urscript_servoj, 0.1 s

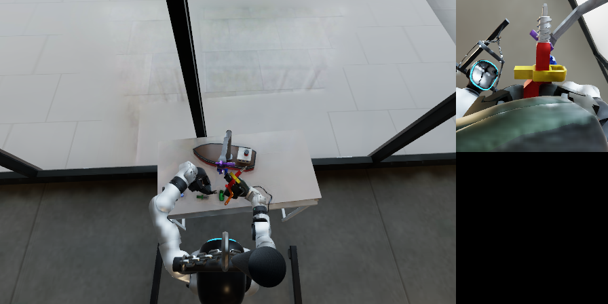R joints -39 -6 -9 52 38 30 68, 301 -37 194, -17 26 95, 78 63 -3, 16, tips -28 74 130, -23 91 128, -57 44 58. L joints -96 41 -105 29 -61 38 -47, 275 60 170, -75 -60 -27, 50 -26 -83, 8, tips 20 71 119, 20 82 123, 50 34 46. Camera 26 -8 1100, 42 -2 -91, -2 -100 1
servoj([-0.6720, -0.0975, -0.1520, 0.9028, 0.6595, 0.5258, 1.1837]) # right
rq_move(212) # right
set_thumb([-0.028, 0.074, 0.130]) # right
set_index([-0.023, 0.091, 0.128]) # right
set_middle([-0.057, 0.044, 0.058]) # right
servoj([-1.6755, 0.7230, -1.8333, 0.5135, -1.0636, 0.6682, -0.8273]) # left
rq_move(232) # left
set_thumb([0.020, 0.071, 0.119]) # left
set_index([0.020, 0.082, 0.123]) # left
set_middle([0.050, 0.034, 0.046]) # left

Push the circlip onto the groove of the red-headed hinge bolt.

servoj([-0.7077, -0.0708, -0.1347, 0.9394, 0.6334, 0.4198, 1.2357]) # right
rq_move(255) # right
servoj([-1.6778, 0.6513, -1.8887, 0.6428, -1.0443, 0.7029, -1.0002]) # left
rq_move(255) # left
set_thumb([0.021, 0.070, 0.119]) # left
set_index([0.021, 0.083, 0.123]) # left
